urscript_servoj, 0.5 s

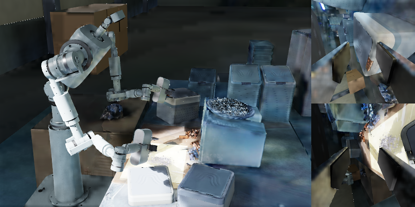R joints 149 -91 -35 -88 56 125 -3, 415 -346 187, 34 87 -34, -14 -31 -94, 48. L joints -136 -101 147 -97 74 124 11, 454 329 225, 43 81 -40, -24 -32 -92, 44. Camera 570 -1774 921, -10 93 -34, 99 10 0
servoj([2.5925, -1.5851, -0.6167, -1.5433, 0.9760, 2.1778, -0.0464]) # right
rq_move(116) # right
servoj([-2.3783, -1.7548, 2.5670, -1.6856, 1.2984, 2.1616, 0.1926]) # left
rq_move(127) # left

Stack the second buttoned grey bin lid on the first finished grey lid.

halt
